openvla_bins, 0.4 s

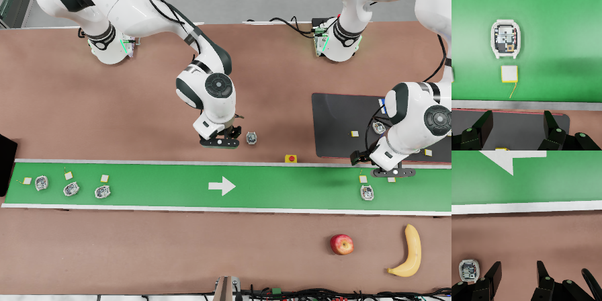R -16 -42 1001, 0 35 94, -100 -3 1, 49. L 486 41 955, 0 31 95, -100 0 0, 67. Camera 1055, -2 -33 -94

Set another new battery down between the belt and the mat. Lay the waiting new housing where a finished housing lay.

84 142 123 128 129 131 140 88 114 135 128 128 129 188
